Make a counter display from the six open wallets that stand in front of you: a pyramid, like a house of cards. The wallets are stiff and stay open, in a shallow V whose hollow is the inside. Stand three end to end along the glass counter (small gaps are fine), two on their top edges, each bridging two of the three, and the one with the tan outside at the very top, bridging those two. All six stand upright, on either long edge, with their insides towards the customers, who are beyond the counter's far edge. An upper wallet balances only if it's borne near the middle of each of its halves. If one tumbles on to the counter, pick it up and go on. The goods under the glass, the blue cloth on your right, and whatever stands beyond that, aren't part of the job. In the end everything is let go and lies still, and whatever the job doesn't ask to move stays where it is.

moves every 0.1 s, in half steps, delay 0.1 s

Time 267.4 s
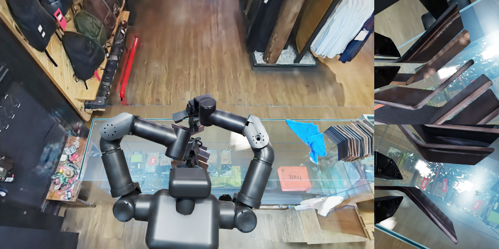C560 R509776393495600498460500592027e573695336 L511775336520597490545500589010e429685345

hold
hold
hold
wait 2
R500490500 L499486498
R500482500 L499470498
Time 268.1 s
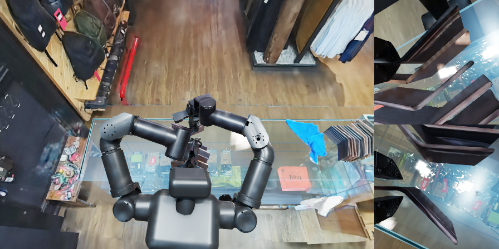C560 R509776393496600498460500591027e573695336 L511775336520597489545500589005e428685344

R500464503 L498438504
R500452503 L494414508
R500442503 L492398512
R498438501 L489394512e473440449
R500450503 L493412511e479450453
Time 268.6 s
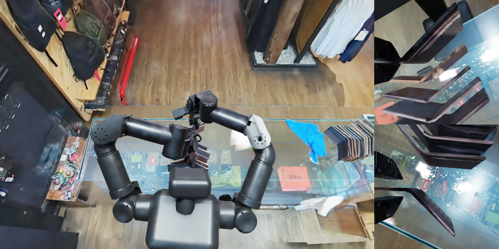C560 R510766393496600497459501591027e573692335 L508758335519597487546502589005e425678339

R498462504 L495432512506498498496
R498480501 L498464507
R498492501 L499486506
R499498498e504508502 L500496503
hold
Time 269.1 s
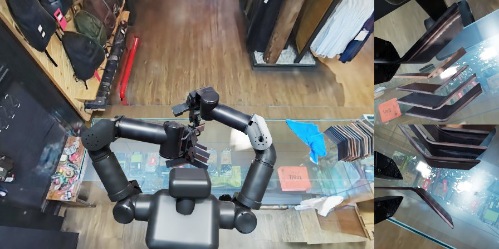C560 R510759393496600498459500591027e573689334 L507748336520597489545500589005e422671333

hold
hold
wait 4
R500500500500492500493 L492498506498488494496
R501500502502484499493 L485496513494476487496
R501500502502480499494 L480496519493470482496
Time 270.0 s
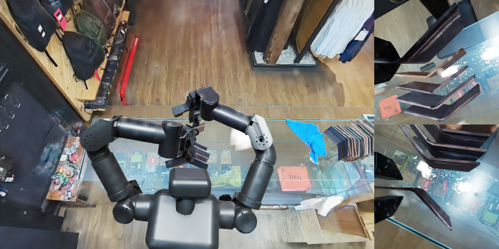C560 R509759393496600498456500590025e573690334 L506747337524597490540500592005e419672332

R501500502500480497500 L480498519494470484496
R501502502502480496500 L477498516494470487496
R501502502502480496500 L477498516495468488496e456500475
R500502500500478497500 L477496519500468490496e460494468
R501502502502478499500 L477494522501468492496
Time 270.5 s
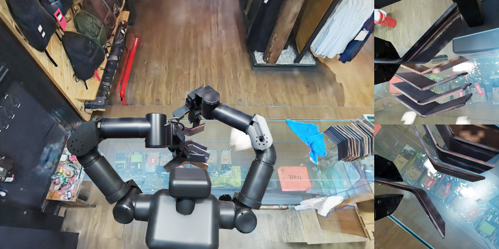C560 R510759393499600499438500578021e573691335 L501746342539592496510500600005e407675328

R500504500503478497500 L477494519499466493496
R500502500503478497500 L478496521501466494496
R500500500503478497500 L479494522502466496496
R501500502502480499500 L478494521502466496496
R501500502502480499500 L477496522500466497496
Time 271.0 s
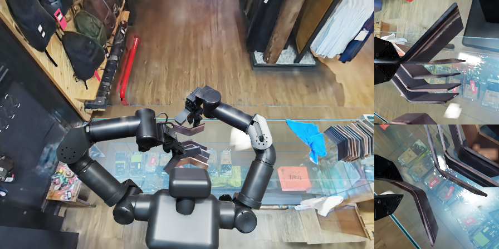C560 R509760392501600502423500564021e574692335 L496745347543590509480500598005e400673321

R500500503503478497500 L475498520502466499496
R500500503503478497500 L477498519501466502496
R498500501502478499500 L476498518500466503496
R497500500502478499500e494492499 L477500519498466504496
R498500501504478499500e493490498 L477500519499466506496
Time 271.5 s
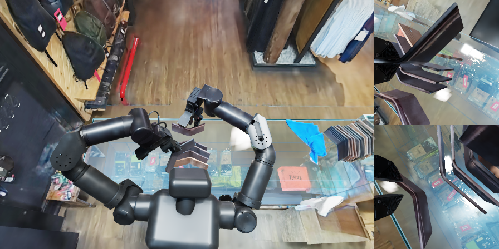C560 R510760393502600504413500549021e574693335 L490745351538590519453501588005e398670315

R501498504506476498500 L477500519499466506496
R500498503504476499500 L475502520497466505496
R498500501504478499500 L474504519497466505496
R496500501504478499500 L477502522497464505496
R496500501504476499500 L477502519495466507496
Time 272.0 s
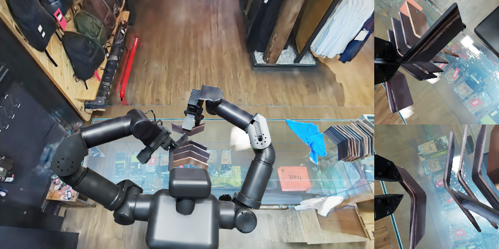C560 R510760393503600509404500528021e573693335 L484745356526593527426501567005e400665309

R496500501506476501500 L477502519495466507496
R497500500507476499500 L475502520495466507496e512490495
R497500500507476499500 L475502520495466507496e510492497
R496500498507476499500 L480506519494468502496
R497500500508476501500 L477506519494468502496
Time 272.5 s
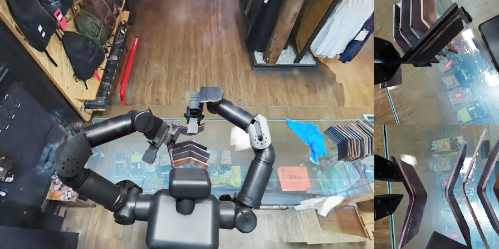C560 R510760393501599515400501506021e574693335 L479745360514595528409501543005e404661307

R499500498508476501500 L475504520493466504496
R497500497508476501500 L475502520495466504496
R497500497510474502500 L477502522495466504496
R497498497510474502500 L477504519494468502496
R496498495510474502500 L478504521494468502496
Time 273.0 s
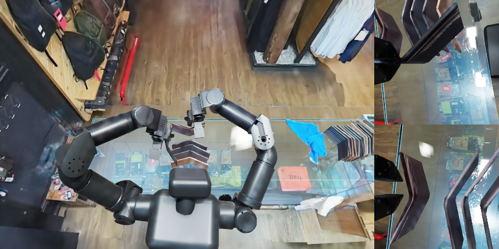C560 R510760393496597524401500484021e576693335 L473746365504597525401501514005e407659306

R493500495511474504500 L477504519494466502496
R495500494509474505500 L477504519496466501496e503500503
R496500493509474505500 L477504519496466501496e499502506
R496500493509472505500 L480506517494468499496
R495502491509472505500 L478506518496468501496
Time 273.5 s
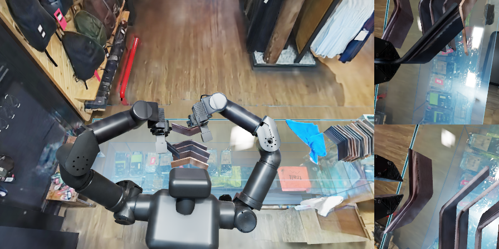C560 R509760392487594532408500460021e581695333 L468746370498598521401501484005e409658306

R494502489507472505500 L477506519496466501496
R493502488507472505500 L477506519496464501496
R493502488507472505500 L477506519497464500496
R491502486505472506500 L477506519497466500496e504502507
R490502485502472506500 L477504519497466500496e502502509
